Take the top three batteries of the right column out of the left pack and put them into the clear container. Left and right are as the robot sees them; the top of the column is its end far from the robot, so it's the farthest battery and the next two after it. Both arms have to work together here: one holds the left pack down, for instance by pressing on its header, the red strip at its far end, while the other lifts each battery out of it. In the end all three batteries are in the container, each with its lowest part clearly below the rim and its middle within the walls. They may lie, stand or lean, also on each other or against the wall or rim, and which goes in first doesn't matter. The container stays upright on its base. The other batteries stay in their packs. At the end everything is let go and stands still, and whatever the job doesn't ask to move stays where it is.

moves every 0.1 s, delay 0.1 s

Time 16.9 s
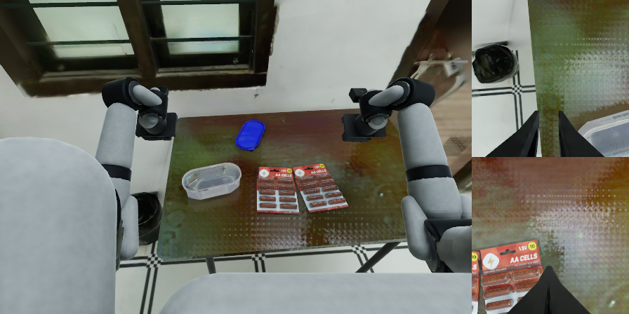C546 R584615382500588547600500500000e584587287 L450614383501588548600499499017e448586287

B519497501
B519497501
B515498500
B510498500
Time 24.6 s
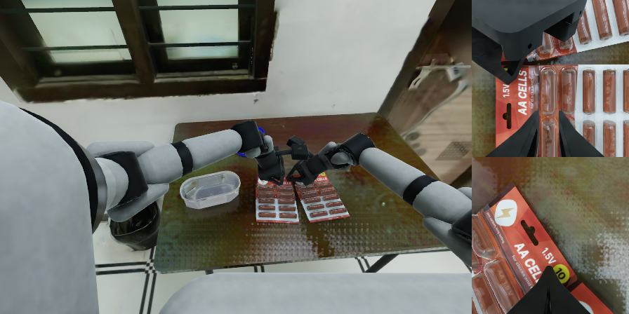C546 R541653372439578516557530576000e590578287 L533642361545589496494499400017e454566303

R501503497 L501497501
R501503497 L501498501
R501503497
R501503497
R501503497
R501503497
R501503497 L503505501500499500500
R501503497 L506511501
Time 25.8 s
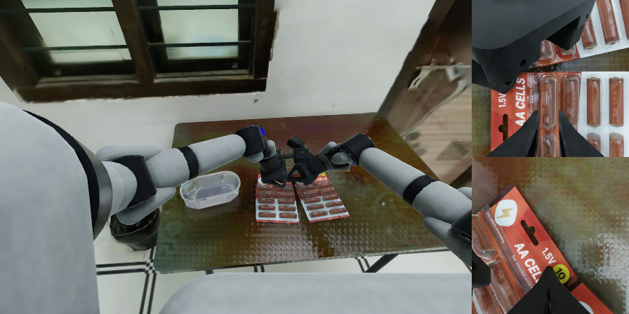C546 R541653372439578515557530576000e590578287 L536647361545589497494499400017e457569303

R501502498 L505507500
R501502497 L504505501
R501502498 L504505501
R501502498 L503503501
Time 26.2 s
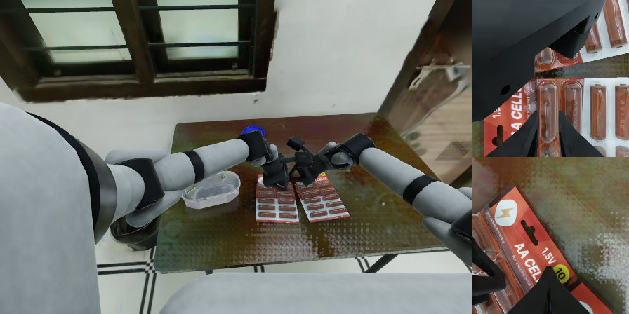C546 R541653372439578515557530576000e590578287 L537650361545589496494499400017e459570303

R501502498 L503503501
R501502497 L503504501
R501502497 L502503501500499500482
R501502498 L501500500500499500482
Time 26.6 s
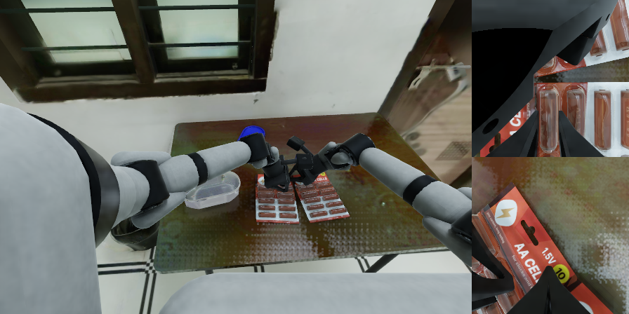C546 R541653372439578515557530576000e590578287 L538652361545589497494499400013e461571303

R500502498 L501499500500499500487
R501502497 L501499500500500500488
R501502497 L500499500500499500488
R501502498
R500502498
R501502497
R501502497
R501502498
R501502498
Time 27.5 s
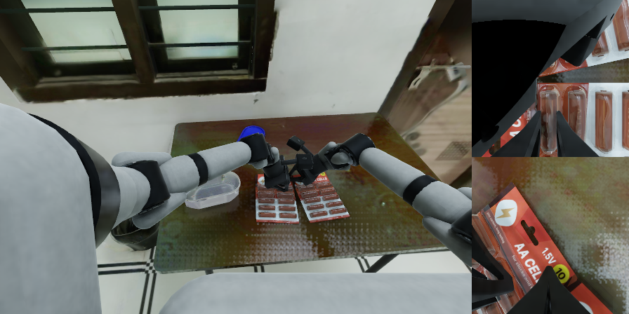C546 R541653372439578516557530576000e590578287 L538652361545589497495499400013e461571303

R501502497
R501502497
R501502498
R500502498
R501502497
R501502497
R501502498
R500502498 L500495500
R501502497 L500490501
R501502497 L499482500
R501502498 L497477499
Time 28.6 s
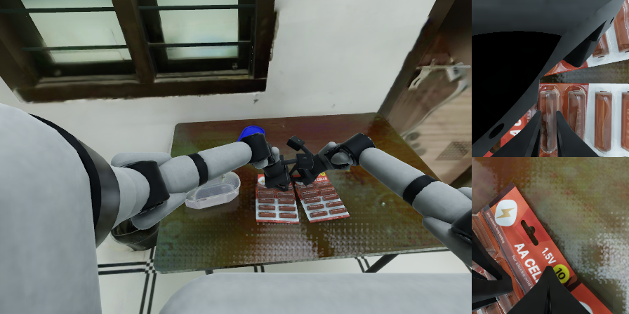C546 R541653372439578516557530576000e590578287 L538650361545589498497499400013e459570303

R500502498 L486475500
R501502498 L476478498
R501502498 L463479497
R501502497 L459478497498500502490
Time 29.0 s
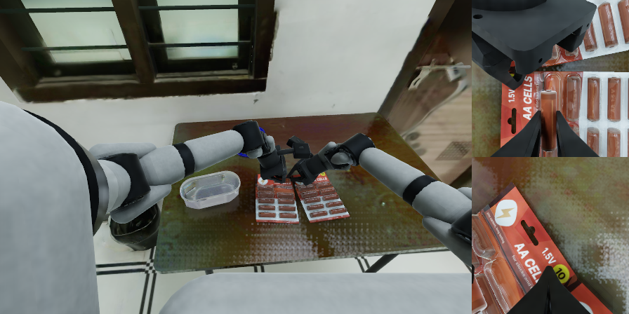C546 R541653372439578516557530576000e590578287 L531640362546589499496501400013e451566302

R501502497 L459480497499496502490
R501502498 L461483497499493502490
R500502498 L464486498499493501490
R501502497 L462489500500492501490
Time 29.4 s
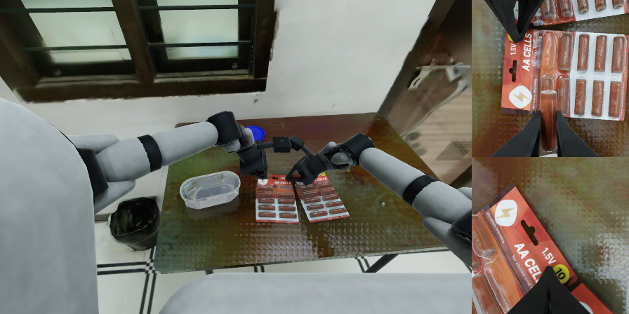C546 R541653372439578516557530576000e590578287 L516634361544590501504499400013e440560299

R501502497 L461491500500491501490
R501502498 L465494497499492501490
R501502498 L466496498499492501490
R501502498 L470499496499493501490
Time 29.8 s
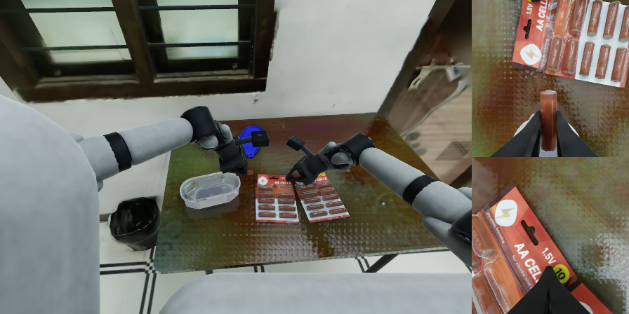C546 R541653372439578516557530576000e590578287 L502631362542590507516500401013e431557294

R501502497 L474499496499494501490
R501502497 L479499497499496500490
R501502498 L484498498499497500490
R501502498 L487498498
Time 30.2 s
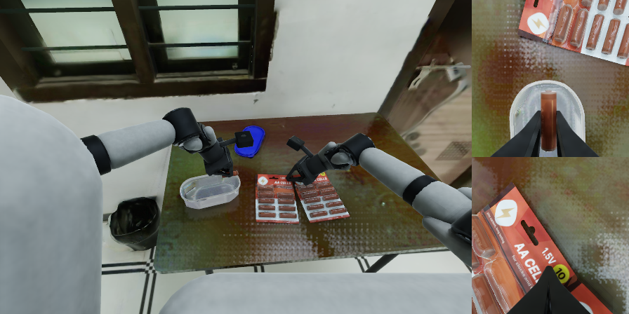C546 R541653372439578516557530576000e590578287 L493632361540591509523500403013e427555291

R501502498 L491498498500499499490
R501502497 L495497499
R501502497 L496497499
R501502498 L497497499
